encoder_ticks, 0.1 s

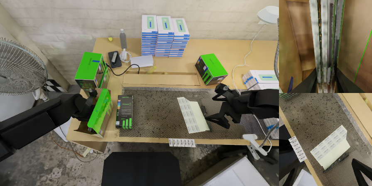R joints -40 73 81 -110 -53 12 29, 410 -275 182, 26 43 -87, 85 -53 0, 99. L joints 18 -46 -55 100 68 27 -66, 399 225 76, -10 -25 -96, -19 -95 26, 31. Torso joints 12. Base. Camera 217 23 647, 50 -1 -87, 0 -100 1
1598,2877,2967,792,1442,2180,2376,99,2255,1522,1419,3185,2827,2350,1295,31,12,0,0,2048

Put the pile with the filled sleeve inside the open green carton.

1598,2877,2967,792,1442,2180,2376,100,2255,1522,1419,3185,2827,2350,1295,21,12,0,0,2048
